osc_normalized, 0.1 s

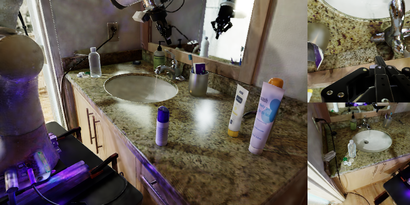R 674 56 215, 37 -18 -91, 44 90 0, 0. Camera -98 -572 379, 66 61 -44, 69 -73 1

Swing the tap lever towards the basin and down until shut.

[0.110, 0.080, -0.032, 0.000, 0.000, 0.000, 1.00]
